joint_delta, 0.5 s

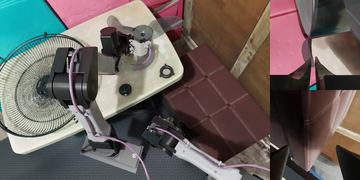R joints 72 196 112 -40 48 40, 174 -57 369, 59 -59 -54, 42 -35 84, 87. L joints 13 108 42 38 7 94, 461 348 771, 88 7 -47, -46 -3 -89, 7. Camera -1 2 1473, 30 26 -92, 30 -94 -17

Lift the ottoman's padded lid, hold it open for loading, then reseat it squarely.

R494619683419534526500 L497358492462498482493
